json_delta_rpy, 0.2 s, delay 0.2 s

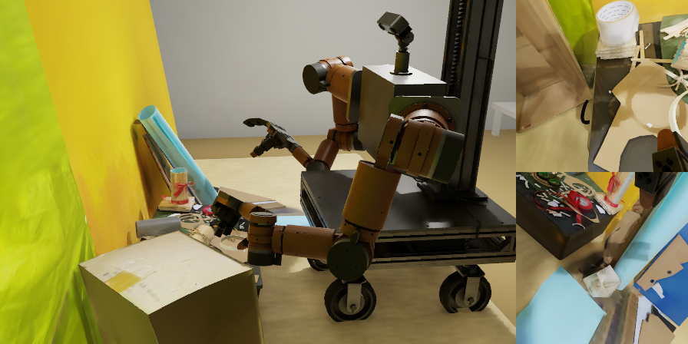R 339 -559 189, 78 0 -62, 1 100 1, 150, tips -94 -46 167, -184 -207 115, -160 -231 112, -37 -91 42, -19 -109 35. L 475 88 78, 28 17 -94, 69 -72 8, 79, tips -92 64 156, -133 159 148, -97 167 151, -37 91 43, -19 109 34. Camera 561 1713 911, -10 -93 -34, -99 10 0

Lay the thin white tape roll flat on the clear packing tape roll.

{"left": {"position": {"x": 2.9, "y": 10.6, "z": 33.3}, "grip": 0.51}}
